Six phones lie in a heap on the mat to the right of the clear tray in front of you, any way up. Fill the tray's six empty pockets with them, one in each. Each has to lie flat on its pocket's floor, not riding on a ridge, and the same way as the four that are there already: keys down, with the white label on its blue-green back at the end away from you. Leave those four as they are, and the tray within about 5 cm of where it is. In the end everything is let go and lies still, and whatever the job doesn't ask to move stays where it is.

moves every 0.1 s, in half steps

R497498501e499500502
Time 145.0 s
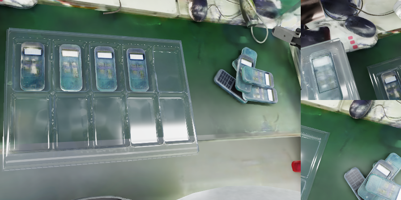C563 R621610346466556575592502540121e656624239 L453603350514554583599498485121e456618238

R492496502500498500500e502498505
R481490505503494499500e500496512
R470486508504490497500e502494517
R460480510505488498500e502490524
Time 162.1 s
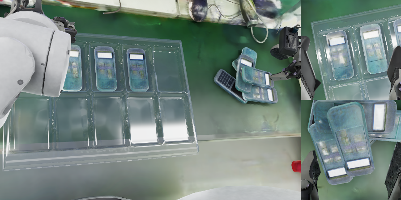C563 R645654342464593509520498598075e673557267 L494630331503573568600500495077e445611231

R514546496503480490500
R516562493501474487500
R517566494503472483500
R507556495501480489500e469500538
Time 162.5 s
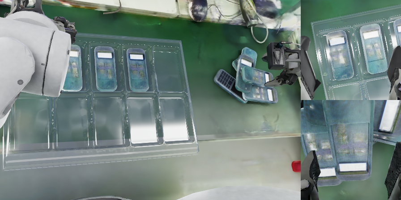C563 R647665341470595506503495600075e670560271 L494630331503573568600500495077e445611231

R500546496498490495500e468496537
R504532497498496495500
R500522500
R501514498498500499460
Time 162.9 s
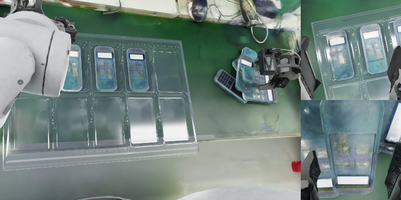C563 R647671341472596505500495600069e666560276 L494630331503573568600500495077e445611231

R501506498498500499460e491496508
R503500499500500500460
R503500499501500498460
R503500499501500498460
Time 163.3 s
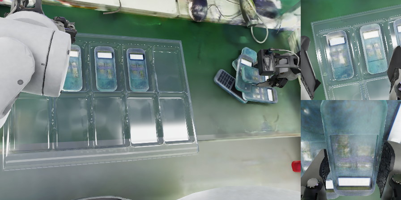C563 R647671341473596505500495600054e665559277 L494630331503573568600500495077e445611231

R503500499500500500460
R503484499
R503470499
R502456501
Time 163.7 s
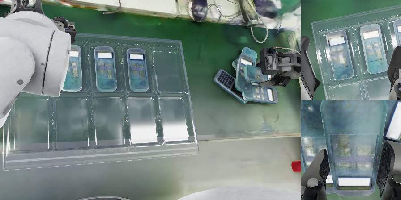C563 R647667341473596504499495600054e666557276 L494630331503573568600500495077e445611231

R502450501e498460492
R501468503e494470499
R503486504
R499496502
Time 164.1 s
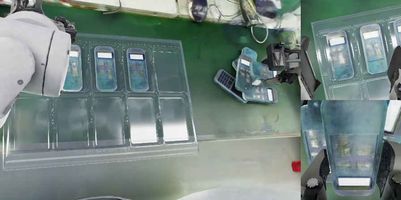C563 R647662341473596505500495600054e666553275 L494630331503573568600500495077e445611231

hold
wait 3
R488492500499486497490
R478484499499470497490
R462480502502462497490
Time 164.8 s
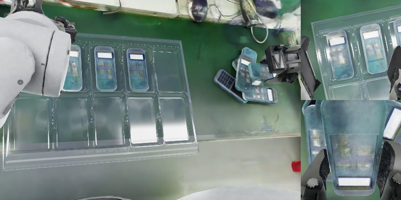C563 R645661340474597501486496599054e663551276 L494630331503573568600500495077e445611231

R457482503502462497490e458468529
R446486502502462497490e447464537
R448490498499460493490
R439492498500460496490
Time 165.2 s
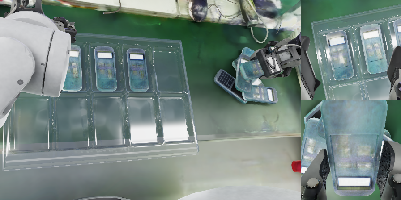C563 R635658340477597495460495592054e655546282 L494630331503573568600500495077e445611231

R434496499502460497490
R429500496500462496490e438480532
R426502497500462496490e430480534
R431504496498462495490
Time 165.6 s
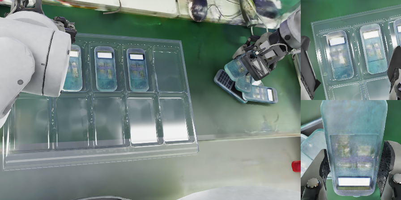C563 R621658340481598490437496578054e645543287 L494630331503573568600500495077e445611231

R431506496500464496490
R429508496502464497490
R426508497502464497490
R427512495501464498490
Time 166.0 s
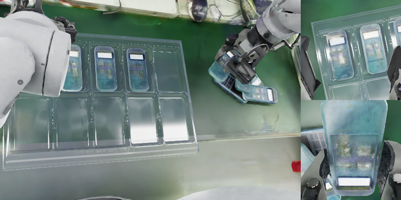C563 R608659340487598487420497560054e635543291 L494630331503573568600500495077e445611231

R426514497503464499490
R429516496504464497490
R427516495502462497490
R429518496501460498490
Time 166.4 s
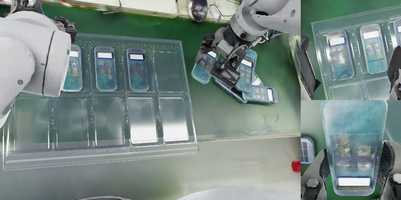C563 R594662339492599486407497537054e624545295 L494630331503573568600500495077e445611231

R430520497503460499490
R437522497504462497490
R438522495504462497490
R445524496503460499490
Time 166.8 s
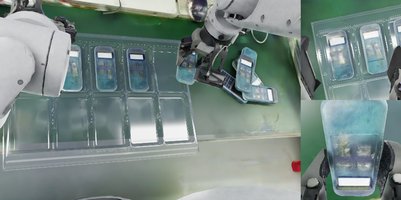C563 R582666339496599488401498511054e614548296 L494630331503573568600500495077e445611231

R452526496503460499490
R465532496502466497490
R472536496502470497490
R486540497501482498490
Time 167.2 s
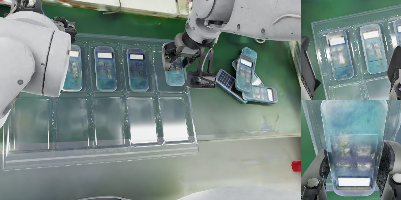C563 R575672339500599489401499488054e606553297 L494630331503573568600500495077e445611231

R495540497
R503532499
R501524498
R500514500500500500514
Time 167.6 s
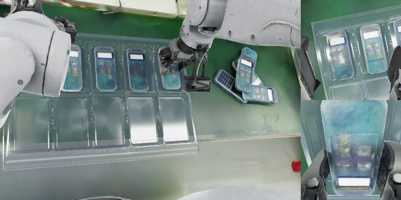C563 R575677338501599489401499487054e605557298 L494630331503573568600500495077e445611231

R500506500500500500506
hold
hold
hold
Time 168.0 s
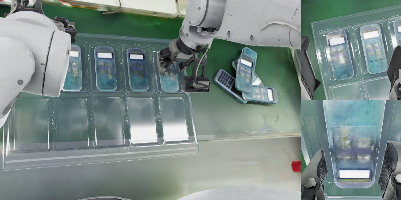C563 R575677338500599489401499487060e605557298 L494630331503573568600500495077e445611231

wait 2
R500486500
R500472500
R501456503
R501448503
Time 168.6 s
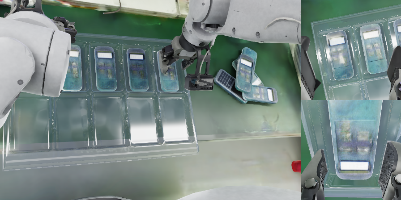C563 R575672338501599489401499486060e605554297 L494630331503573568600500495077e445611231

R499466502
R499486502
hold
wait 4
R514482499497504501505
